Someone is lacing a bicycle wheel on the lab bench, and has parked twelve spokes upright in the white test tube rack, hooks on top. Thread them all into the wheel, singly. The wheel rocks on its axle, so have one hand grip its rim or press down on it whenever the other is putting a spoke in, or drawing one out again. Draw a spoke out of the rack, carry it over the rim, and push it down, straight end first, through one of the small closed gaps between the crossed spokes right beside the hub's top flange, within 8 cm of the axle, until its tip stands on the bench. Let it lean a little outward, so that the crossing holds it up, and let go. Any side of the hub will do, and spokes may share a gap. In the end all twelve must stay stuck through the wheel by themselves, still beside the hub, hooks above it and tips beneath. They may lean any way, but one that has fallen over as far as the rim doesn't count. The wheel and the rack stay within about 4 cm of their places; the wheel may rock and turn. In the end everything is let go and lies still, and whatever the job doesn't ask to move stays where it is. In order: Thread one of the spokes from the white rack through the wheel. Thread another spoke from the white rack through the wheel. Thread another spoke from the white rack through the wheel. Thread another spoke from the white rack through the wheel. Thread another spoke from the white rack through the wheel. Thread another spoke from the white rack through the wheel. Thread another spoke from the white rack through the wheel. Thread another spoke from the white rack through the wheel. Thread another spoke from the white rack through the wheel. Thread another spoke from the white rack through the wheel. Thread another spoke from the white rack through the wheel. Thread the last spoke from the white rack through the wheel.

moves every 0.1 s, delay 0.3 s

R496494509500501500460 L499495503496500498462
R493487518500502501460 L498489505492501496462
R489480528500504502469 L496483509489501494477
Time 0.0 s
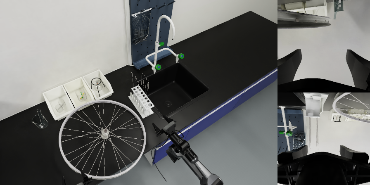C553 R530765396441500581419502441086 L406765312452499588413490452085

R487473534502504503488 L495479512487501493495
R488472532503504504500 L495482513488501494500
R488473534503504503500 L493484516488501493500
R487476537503504503500 L491486518487500493500
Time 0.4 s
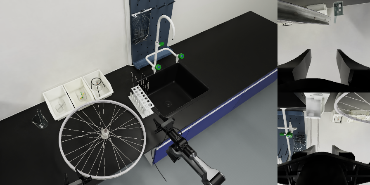C553 R527763403443503582418501443040 L405760314452511587412489453048

R488479534503503502500 L491487517488500493500
R487481536503503502500 L490488520487500494500
R487483538503503502500 L488490523486500493500
R488485535503503502500 L489491521488499494500
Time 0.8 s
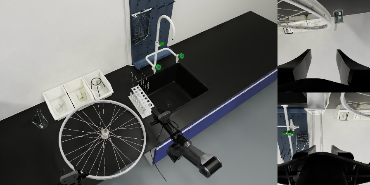C553 R524758413447502585415500447040 L403756318454525585411489455047

R489486536504503502500 L486493525486499494500
R489488538504503501500 L482495530484498493500
R493487528504503502500 L486497522488498495500
R497486515505502502500 L486500523488498495500
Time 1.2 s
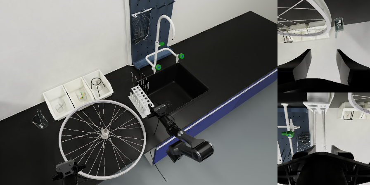C553 R519757425450503586414500449040 L399753325456541580411489456047

R500487505505501502500 L483504526486498495500
R500487502504500502500 L486501523488498496500
R500487501504500502500 L486504522488497496500
R500487501504500502500 L486506521488497497500
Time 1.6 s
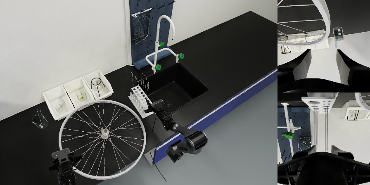C553 R517757433452504588412500452040 L393753334457557571411488456047

R500489501504500501500 L486505520489497497500
R501492500 L491503512492498498500
R500495500 L494502507493498499500
R500497499 L495501505494498499500
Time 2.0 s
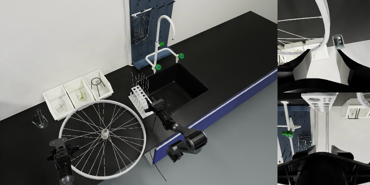C553 R517756433452502588412500452040 L387757344459569560411486456047

R500497499 L496500504494498500500
R500498499 L497499502495498500500
L498497500496498500500
L498496499497498500500
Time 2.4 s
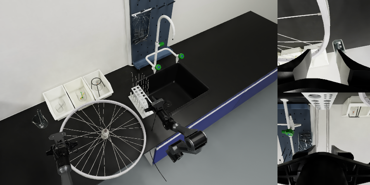C553 R517754433452500588412500452040 L383760350461575553412485456047

L498495499497498500500
L499495499496498500500
L500494497497499500500
L501492494
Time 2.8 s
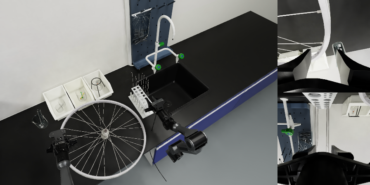C553 R517754433452499588412500452040 L381762352461577550412484456047

L502491492
L502490491
L502490491
L502490491
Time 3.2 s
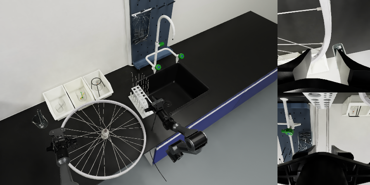C553 R517754433452499588412500452040 L381763354461579548412484456047

L502491493
L501491495
L501494497
L500497498
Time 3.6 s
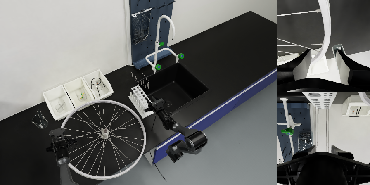C553 R517754433452499588412500452040 L381763353461579547412483456047

hold
hold
hold
hold
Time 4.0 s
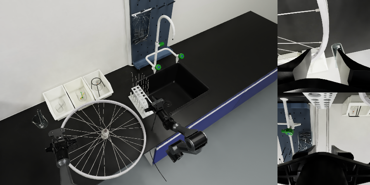C553 R517754433452499588412500452040 L381761352461579548412483455047

R494501506 L498510499
R488502513499499500500 L496519498
R485502518 L494525498500500501500
R486503519 L493525499
R488503516 L493522500
R491503513 L493519500
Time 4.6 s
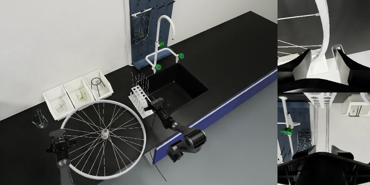C553 R515753436452499588412501452040 L381764351461579547412482456047

R493502511 L494517500
R494501509 L495516500
R495501508 L496515501
R495501508 L496515501
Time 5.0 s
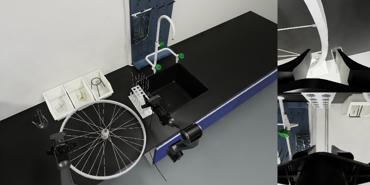C553 R511754441451500587413501451040 L379769350460578548412481456047

R495501508 L496515500
R495500507 L496515500
R497500504 L497512500
R498500502 L498509501
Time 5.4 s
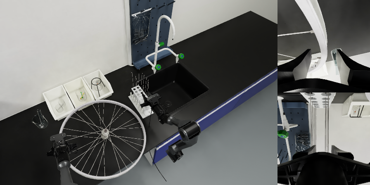C553 R509754444451500587413500451040 L378773350460578548412481456047

L498507501
L498507501
L499507501
L499507501
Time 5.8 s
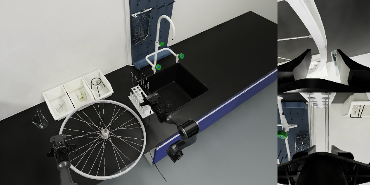C553 R509754445451501587413500451040 L378774350459578548412481456047

L499506500
L499503500
hold
hold
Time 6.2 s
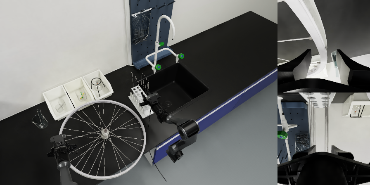C553 R509754445452500587413500452040 L378775350460578548412482456047

hold
R500500500501499500495 L500500500499500500495
R500500500501499500495 L500500500499500500495
R500500500500499500490 L501500500500499500490
R500501500500500500490 L500499500500499500490
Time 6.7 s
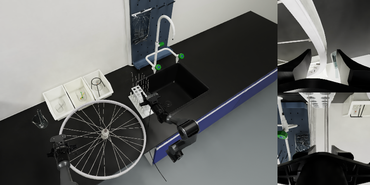C553 R508754445452500587413500452039 L378776350460578547412482456046

R501501500500500500490 L500499500500500500490
R501501500500500500490 L500499500499500500490
R501501500500500500490 L500499500499501500490
R501501500500500500490 L500499500500500500490
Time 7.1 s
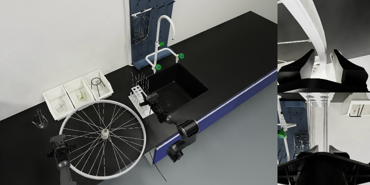C553 R508754445451499587413501451026 L377776350459578547413482455033

R501501500499500500492 L500500500500500500490
R501501500499500500493 L501500500500500500490
R500501500499500500495 L500500500500500500492
R500501499500500499495 L499500499500500500493
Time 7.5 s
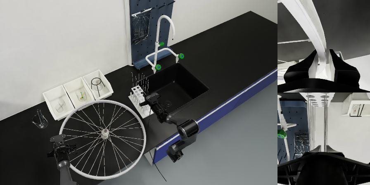C553 R508754445451499587413501451011 L378776350460579547412482455018

L499500499500500500495
L499500499500500500495
L499500499500500500505
hold
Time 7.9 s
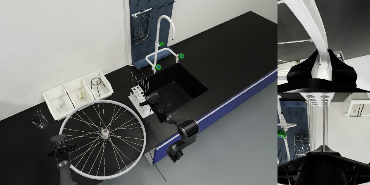C553 R508754445451499587413500451003 L378776350460579547412481456014

R502488499501500501505
R504474498502500503500
R504461497503501503500
R504452498503501503500
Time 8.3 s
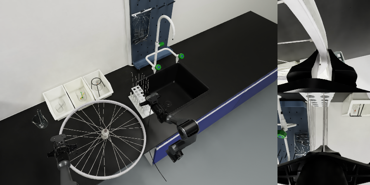C553 R508754445451499587413500451003 L378776350460579547412482456014

R503451498502500502500
R502452498
R502452497
R502459498
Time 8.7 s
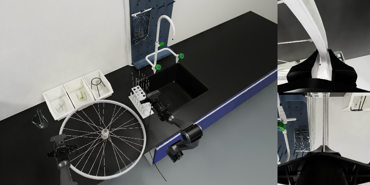C553 R509743444451497587413500451003 L378776350460579547412482456014

R495463494501498501500
R487467490500496500500
R478470484499492500500
R471472479499490500500
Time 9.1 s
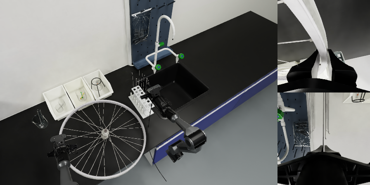C553 R510728443451497587413500451003 L378776350460579547412482456014

R470475477499489500500
R469480474500489500500
R469484471500488501500
R468487470501488502500
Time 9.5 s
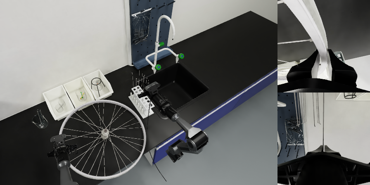C553 R502721438443499582418500443003 L378776350460579547412482456014

R469489469501488502500
R470490467502487502500
R471490467502488502500
R470491467502487503500
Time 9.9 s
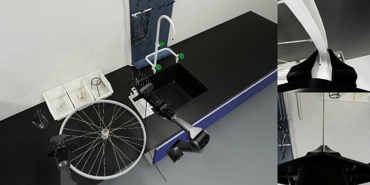C553 R492718429433500574426501433003 L378776350460579547412482456014

R470491466502487503500
R470491467502488503500
R470492467503488503500
R469493468503488503500
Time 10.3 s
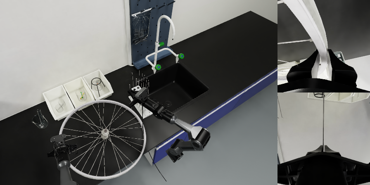C553 R480718416421499562438502421003 L378776350460579547412482456014

R469493469502488503500
R468493468502488503500
R468493467502488503500
R468493468503489503500
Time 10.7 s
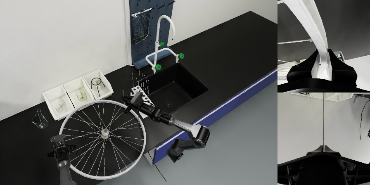C553 R472717406414497551449503414003 L378776350460579547412482456014

R468493468503489503500
R469493467503489503500
R470492468502490503500
R470491467502490503500
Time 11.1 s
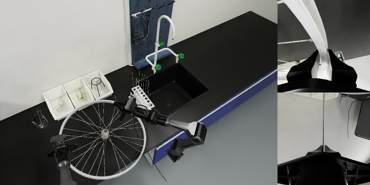C553 R460717393407496537463505407003 L378776350460579547412482456014

R471491468502491503500
R474491472502492503500
R481490478501494504500
R485490482501495504500
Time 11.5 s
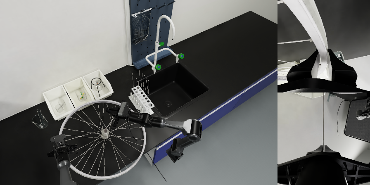C553 R450718382403496526474507404003 L378776350460579547412482456014

R488489485501496504500
R489488487500496504500
R491488488501497504500
R493488490501497504500
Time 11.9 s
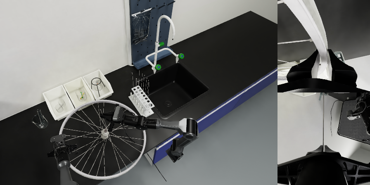C553 R444718376402496519480508402003 L378776350460579547412482456014

R494488491501498504500
R495488492500498504500
R495487492500498504500
R496487492500498504500
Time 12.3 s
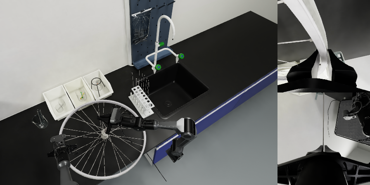C553 R441719373401496516483509402003 L378776350460579547412482456014

R498487495500498504500
R500488497500499504500
R501488498499499504500
R501488499500500504500
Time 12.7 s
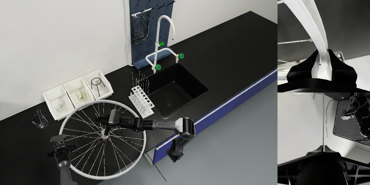C553 R439718371401496515485510402003 L378776350460579547412482456014

R501488499499500504500
R501488499500500504500
R501489499500500503500
R501493499
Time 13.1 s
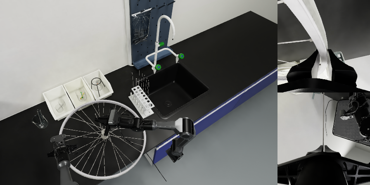C553 R439718370401496514486510402003 L378776350460579547412482456014

R501496499
R501498499
hold
hold
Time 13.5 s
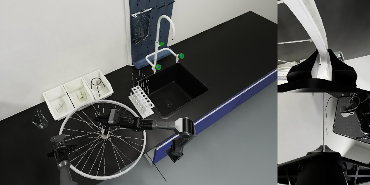C553 R439716370401493514485510402003 L378776350460579547412482456014

hold
R498507499
R496516499
R492530498500499499500
R488545497499498498500
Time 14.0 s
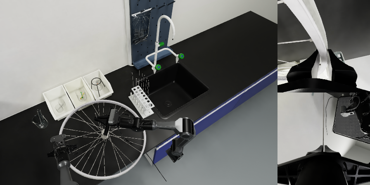C553 R439716370401493514485510402003 L378776350460579547412482456014

R490538498499498497500
R489538498499499496500
R488538498499499496500
R491530499499499497500
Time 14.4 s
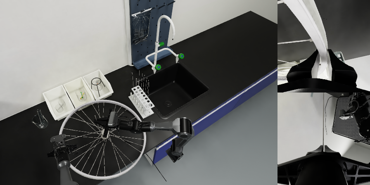C553 R437723369401492513486509401003 L378776350460579547412482456014

R490535501497499496500
R488538502496500495500
R491531502496500496500
R491533501497500494500
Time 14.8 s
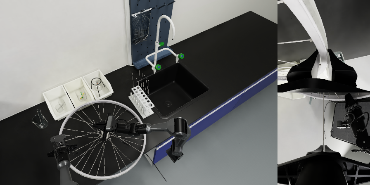C553 R433733369401495512487509401003 L378776350460579547412482456014

R491532501498500493500
R492528500498500493500
R493526500499499493500
R494522499499499493500
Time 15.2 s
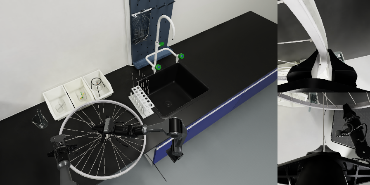C553 R430742369401500512488507401003 L378776350460579547412482456014

R494520499499500492500
R495518498500500493500
R497516498500499494500
R498515498500499494500
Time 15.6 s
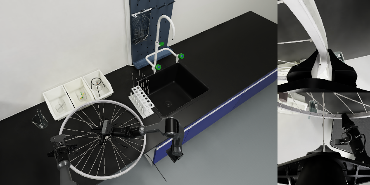C553 R427750370401506512488507401003 L378776350460579547412482456014

R498513499500500495500
R498513499500500495500
R498513499500500495500
R499511499500500495500
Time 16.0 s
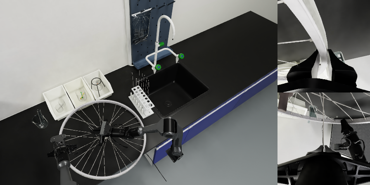C553 R426754369401511512489508401003 L378776350460579547412482456014

R500507499500500496500
R501505499
R502503499
R502503499
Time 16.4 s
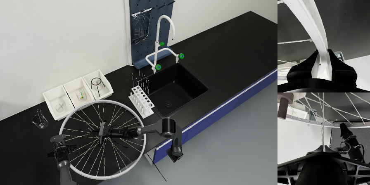C553 R425757369402514512489509401003 L378776350460579547412482456014

R502503499
R501503499
R501502499
R502502499
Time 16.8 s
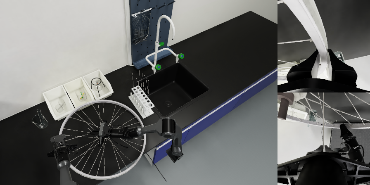C553 R425757369402515512490510401003 L378776350460579547412482456014

R501502499
R501502500
R501502500
R501502500
R501502499
R501502500
R501502500
hold
R501502500499500500539
R501502500499500500539
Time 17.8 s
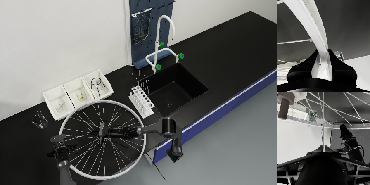C553 R425757369402516512490510401003 L378776350460579547412482456014

R500498500500500501526
R498492502501500503506
R498492502501500503500
R498492501501500503500
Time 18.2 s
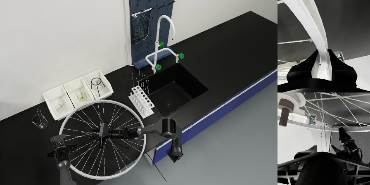C553 R426760369403519512490508401038 L378776350460579547412482456014

R498492501501500503500
R511491500500500504500
R523490499500500504500
R535490498499500505500
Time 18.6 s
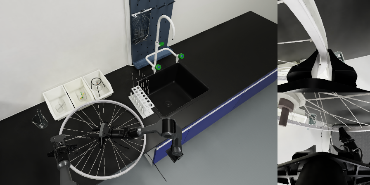C553 R426760369402519512490508401041 L378776350460579547412482456014

R541490498498500505500
R538493498498500504500
R537496504498502503500
R538500511499503502500
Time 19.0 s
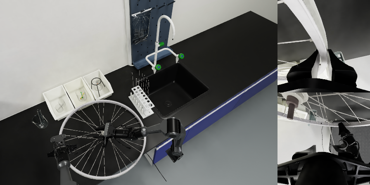C553 R433755368402513511489507401041 L378776350460579547412482456014

R527504510499503501500
R525506516499505500500
R526509522499507500500
R529510526499508499500
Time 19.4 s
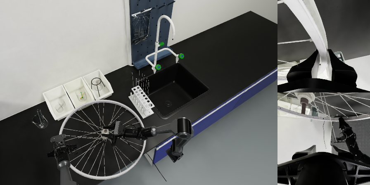C553 R446751369401507513487505401041 L378776350460579547412482456014

R530511529499509499495
R530512531499510498495
R528513530499510498490
R527514531499510498491
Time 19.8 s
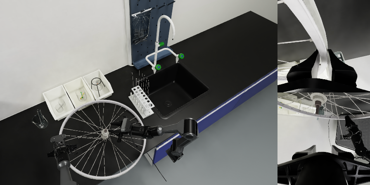C553 R456750376402504520480504402040 L378776350460579547412482456014

R528515532499511498495
R527515530498511498500
R527515530498511497500
R528516531498512497500
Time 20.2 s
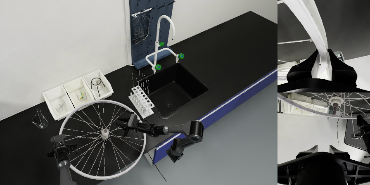C553 R466749386405502532468504405029 L378776350460579547412482456014

R527517530498512497500
R527518530498512497500
R528517532498513497500
R527517531497513497500
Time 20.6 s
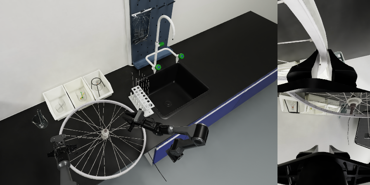C553 R476749396410500544456503410029 L378776350460579547412482456014

R527517531497513497500
R528518532497514497500
R528518532497514497500
R528517532497514497500
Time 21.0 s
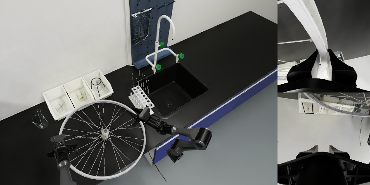C553 R488749407419499558442502419029 L378776350460579547412482456014

R529517533496514497500
R528517531496514497500
R528518532496514497500
R528518532496514497500
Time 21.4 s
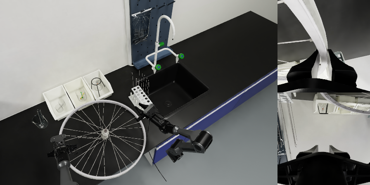C553 R497750415428498569431501428029 L378776350460579547412482456014

R527518532495513497500
R525520535495513497500
R524520539494513497500
R520517537495511497500
